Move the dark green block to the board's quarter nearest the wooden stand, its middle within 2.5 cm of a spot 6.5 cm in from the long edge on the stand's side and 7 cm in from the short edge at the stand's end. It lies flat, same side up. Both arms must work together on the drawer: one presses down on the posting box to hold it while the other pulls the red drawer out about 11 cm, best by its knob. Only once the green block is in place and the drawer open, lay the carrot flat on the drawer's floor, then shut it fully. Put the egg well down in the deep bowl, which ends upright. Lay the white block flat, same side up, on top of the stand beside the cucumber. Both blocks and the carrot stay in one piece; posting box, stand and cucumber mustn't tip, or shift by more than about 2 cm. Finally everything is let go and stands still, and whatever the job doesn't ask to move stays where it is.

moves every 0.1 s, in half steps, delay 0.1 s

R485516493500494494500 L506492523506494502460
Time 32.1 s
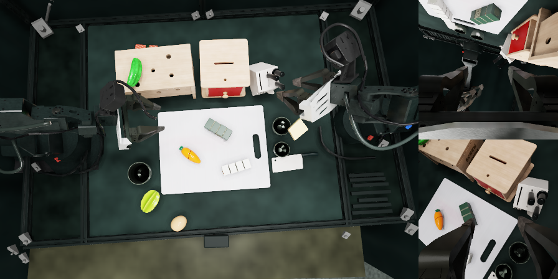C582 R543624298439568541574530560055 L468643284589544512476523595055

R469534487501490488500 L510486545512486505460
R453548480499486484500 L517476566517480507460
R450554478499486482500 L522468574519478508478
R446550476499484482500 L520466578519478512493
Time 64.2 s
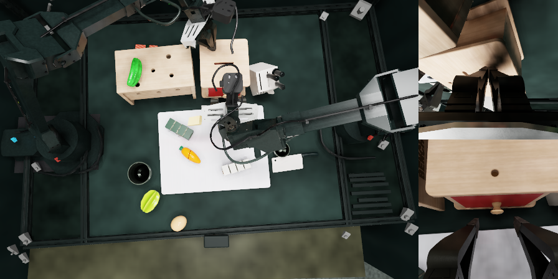C582 R511667305495575566600504504045 L502659341544584469537515592000

R505532514503500492500 L496512496
R505534516503500492500 L498510496
R505534516505500492500 L496512496
R507536519505502492500 L496512496
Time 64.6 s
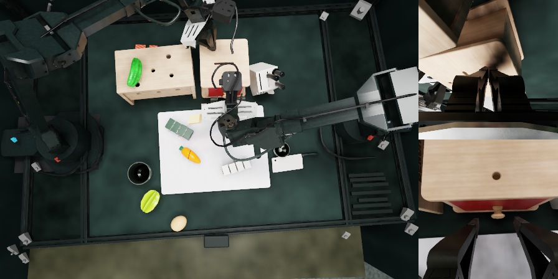C582 R511669307494575566600504505045 L502659341544584469537515592000

R507534517503502492500 L496512494
R507530515503500492500 L496512494
R507526511503500492500 L496510496
R505524506503500492500 L496512496
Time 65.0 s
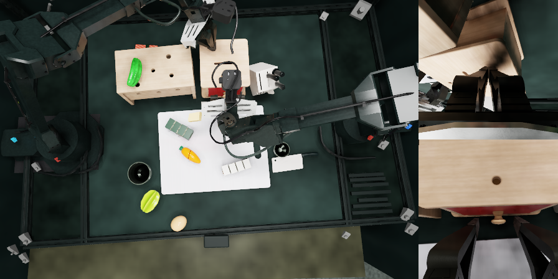C582 R511670309494575566600504504045 L502659341544584469537515592000

R506522504505500492500 L496510496
R506522504503500492500 L496512494
R507522507503502490500 L496512494
R506516504502500494500 L496512494
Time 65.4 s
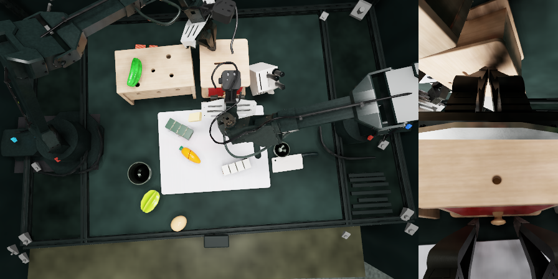C582 R511672309495575567600503504045 L502659341544584469537515592000

R504510502 L496512496
L496512494
R502504500 L496512496
L496512496
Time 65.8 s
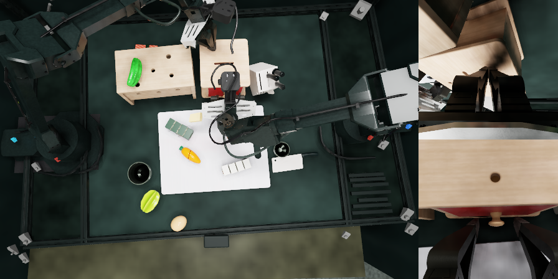C582 R512673310497574567600501504045 L502659341544584469537515592000

L496512494
L496512496
L496510496
R500498500500500500461 L496518494
R500498500500500500461 L496526496
R500498500500500500469 L496526496
